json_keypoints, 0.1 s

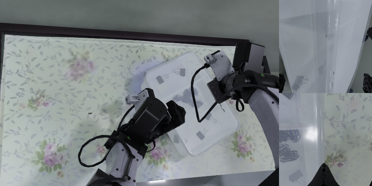R 426 -305 105, 32 -25 -91, 39 -85 37, 0. L 334 -143 79, 32 -79 -52, 23 -47 85, 94. Camera 144 205 872, 30 -30 -90, -9 -95 29
{"right": {"points": [388.0, -275.1, 214.9, 422.4, -296.5, 101.5, 430.2, -313.4, 108.8]}, "left": {"points": [295.0, -48.6, 141.3, 347.2, -170.0, 127.4, 320.8, -116.7, 30.2]}}

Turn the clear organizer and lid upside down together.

{"right": {"points": [371.9, -270.4, 184.7, 406.7, -292.1, 71.5, 414.4, -309.0, 78.9]}, "left": {"points": [304.4, -54.6, 137.2, 360.9, -173.9, 122.3, 332.8, -120.7, 25.5]}}
